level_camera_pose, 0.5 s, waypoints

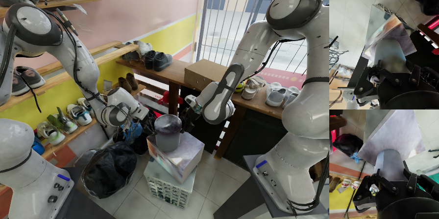R 81 670 552, -50 87 -2, 6 1 -100, 85. L -68 671 543, 52 85 4, -6 0 100, 88. Camera 624, -2 69 73, 100 2 0
R520667388450587498506501400085 L483668386552585504494500600088

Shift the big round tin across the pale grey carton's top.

R514662389446584499506503400079 L489663387556583505494498600083
